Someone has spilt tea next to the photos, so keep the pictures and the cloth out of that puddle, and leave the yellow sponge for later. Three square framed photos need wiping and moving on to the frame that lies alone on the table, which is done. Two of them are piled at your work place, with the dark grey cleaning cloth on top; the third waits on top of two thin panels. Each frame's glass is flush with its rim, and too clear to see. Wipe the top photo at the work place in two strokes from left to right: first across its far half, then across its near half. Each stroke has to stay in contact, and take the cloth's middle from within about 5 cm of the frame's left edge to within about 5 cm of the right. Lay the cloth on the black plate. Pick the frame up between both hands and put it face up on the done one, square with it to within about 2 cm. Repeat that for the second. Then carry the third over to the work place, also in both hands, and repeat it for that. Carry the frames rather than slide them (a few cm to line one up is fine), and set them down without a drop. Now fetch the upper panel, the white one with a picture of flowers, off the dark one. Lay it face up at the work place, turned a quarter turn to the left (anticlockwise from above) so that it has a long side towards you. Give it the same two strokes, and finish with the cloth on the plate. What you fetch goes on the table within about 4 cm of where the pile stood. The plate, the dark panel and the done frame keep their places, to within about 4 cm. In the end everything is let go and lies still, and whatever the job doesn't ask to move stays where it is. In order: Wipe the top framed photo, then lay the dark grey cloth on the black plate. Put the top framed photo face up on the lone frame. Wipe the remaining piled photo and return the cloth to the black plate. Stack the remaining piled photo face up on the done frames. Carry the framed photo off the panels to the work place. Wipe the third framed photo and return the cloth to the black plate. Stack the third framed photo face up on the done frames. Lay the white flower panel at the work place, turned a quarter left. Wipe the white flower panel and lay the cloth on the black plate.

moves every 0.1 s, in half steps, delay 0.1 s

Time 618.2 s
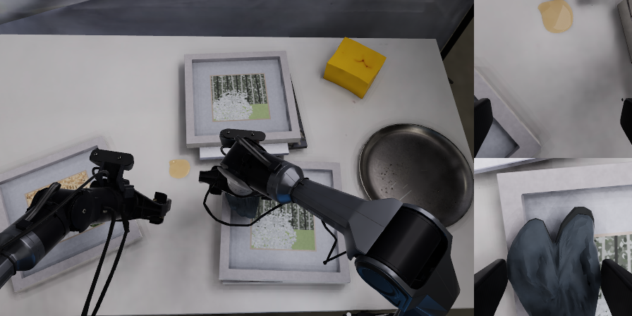C565 R509697325503598519599499490073 L462691316529589535595479475100

R477488519506486502490
R477488517504486502490
R481486513504490504490
R485484511504494504490
R488484509504498504490
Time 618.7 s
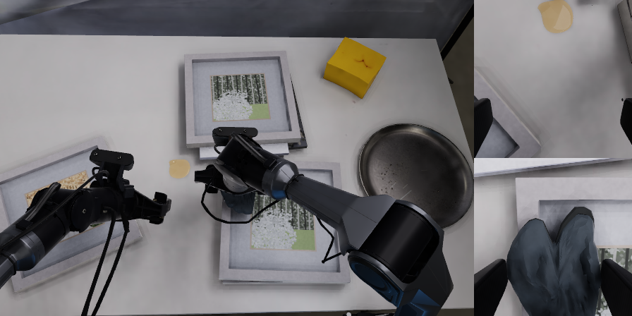C565 R506698327501598519600499497073 L462691316529589535595479475100

R490484510506498502490
R490484508506498502490
R490486508
R492488506
R494490504
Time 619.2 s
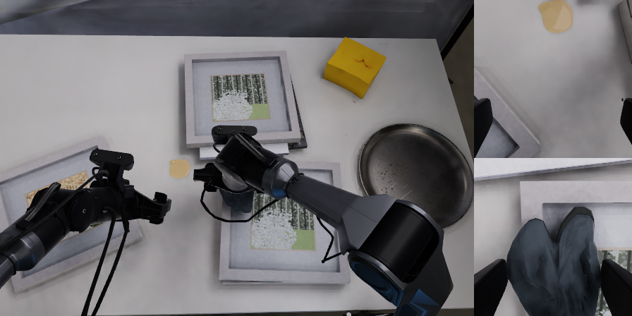C565 R506697328500598520600501497073 L462691316529589535595479475100

R496492504
R498494502
R500496500
hold
hold
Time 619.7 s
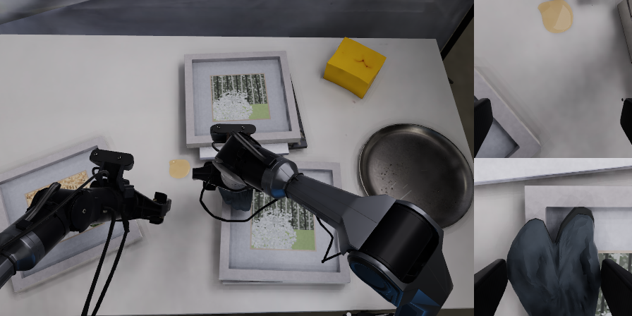C565 R505697328500598521600501498073 L462691316529589535595479475100

hold
hold
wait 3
R500520500
R500540500
R506552500
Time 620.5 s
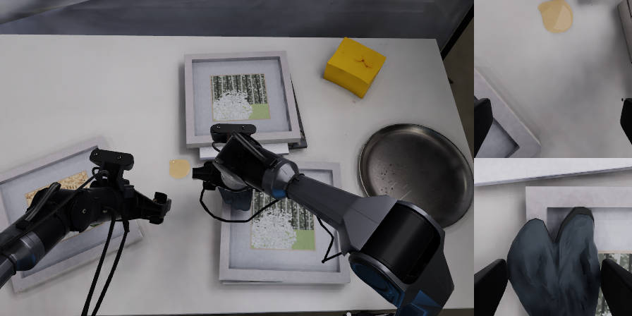C565 R505697328499598522600502497073 L462691316529589535595479475100

R514558501
R542542500
R568532499
R594532499494500496490
R612536493492500490490
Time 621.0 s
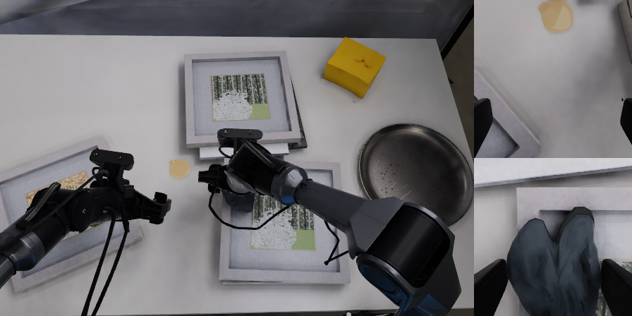C565 R508700329494596526600506498073 L462691316529589535595479475100

R617538490491500488490
R613536485490500490490
R615536484489498489490
R613534481489498489490
R613534479489500489490
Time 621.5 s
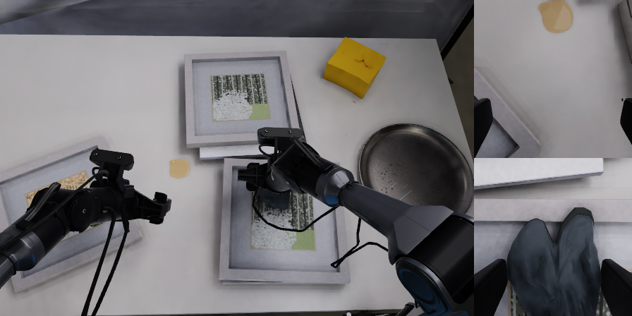C565 R527700330495596528600506499073 L462691316529589535595479475100

R611534477486502491490
R607532477486502493490
R607532475486504493490
R605532473486502493490
R604532471486502493490
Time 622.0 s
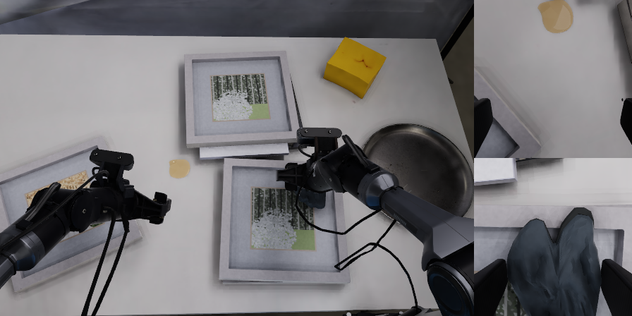C565 R547700331497596528600504499073 L462691316529589535595479475100

R581524472486502495490
R559516471486502495490
R535502472486500497490
R519488475486502497490
R501478476488502499490
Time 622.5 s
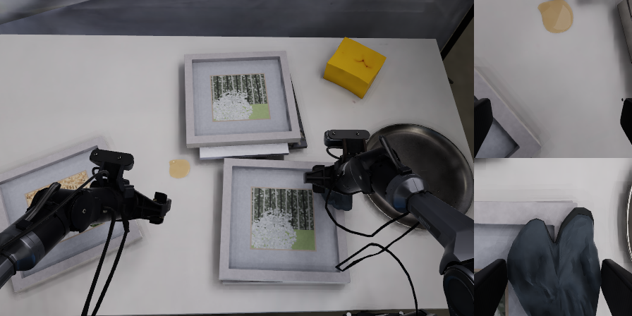C565 R559701329499597526600501499073 L462691316529589535595479475100

R487470481494502502490
R459476478
R438486467
R424496460
R426500456
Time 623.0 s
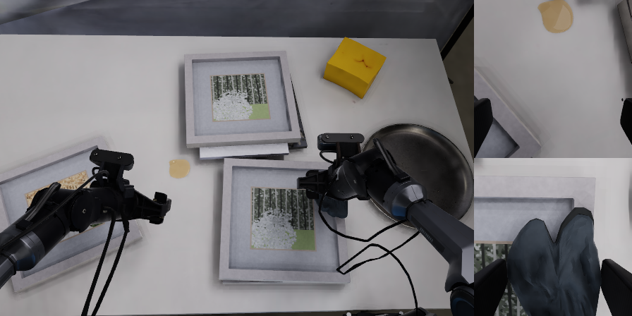C565 R553696324498597523600502499073 L462691316529589535595479475100

R428504454496504500490
R430504455494504500490
R430504455494504498490
R428502456
R428504460
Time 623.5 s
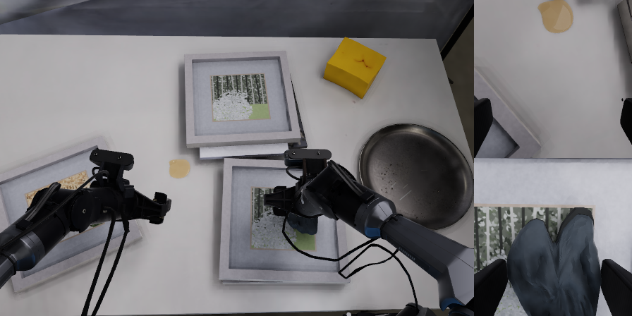C565 R536696315498597523600503499073 L462691316529589535595479475100

R428504460
R428504460
R428504460498502498490
R428506460
R430506461
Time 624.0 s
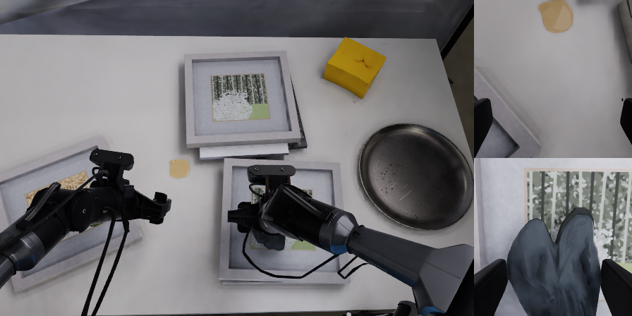C565 R519696307497597523600504499073 L462691316529589535595479475100

R430506461
R430506461
R449514469496504496490
R469522480496504496490
R488540491496502496490
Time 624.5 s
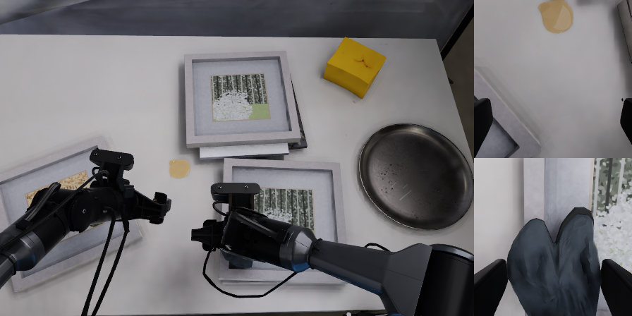C565 R505696299496597523600504499073 L462691316529589535595479475100

R494554496
R506548498
R518538499
R548534496
R576532496496500494490
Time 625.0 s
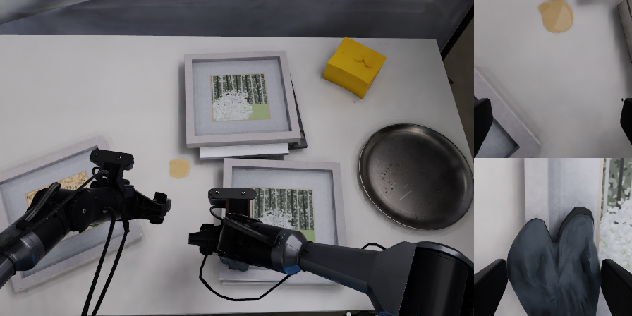C565 R504700299495597524600505499073 L462691316529589535595479475100

R600534495494502490490
R620536494493504484490
R629536488491506482490
R631536484491504482490
R629536484491504482490
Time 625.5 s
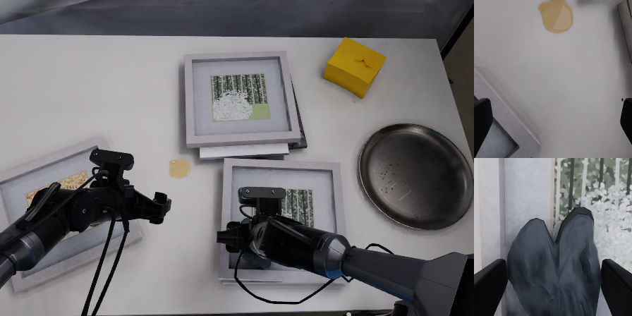C565 R517700300490596526599511500073 L462691316529589535595479475100

R629536482491504482490
R629536480489504481490
R629534478489502481490
R629534476487502481490
R626534472487502483490
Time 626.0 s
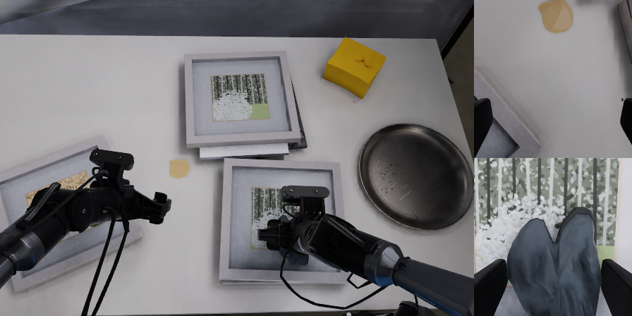C565 R536700302491595529600510499073 L462691316529589535595479475100

R622532470485500485490
R618532468485502487490
R602498471483502487490
R583464474483502487490
R572466498484502491490
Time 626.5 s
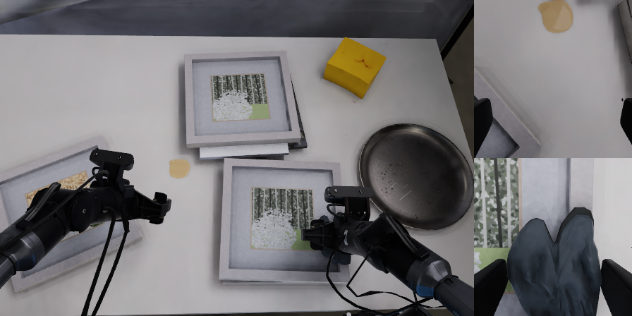C565 R557700301497596527600504498073 L462691316529589535595479475100

R562474533492502498490
R557488553
R559496557496502502490
R559500559
R557500563500504502490
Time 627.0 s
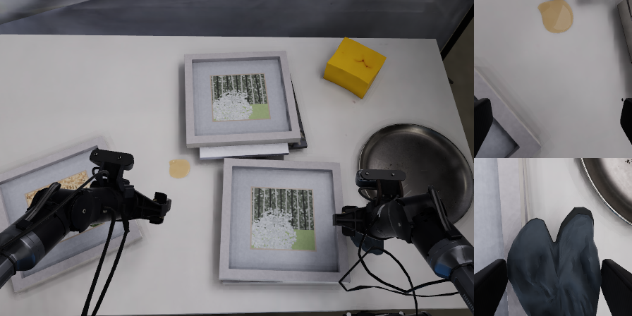C565 R571696307501598522600500495073 L462691316529589535595479475100

R557500565
R559500565500504502490
R561500565
R561502565500504502490
R561502565
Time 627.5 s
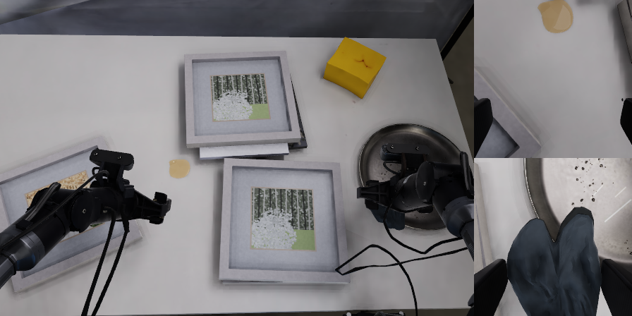C565 R584695320502598522600500493073 L462691316529589535595479475100

R561502565500506502490
R561502565500506502490
R561504563500506504490
R561506559498504504490
R548516544498504504490
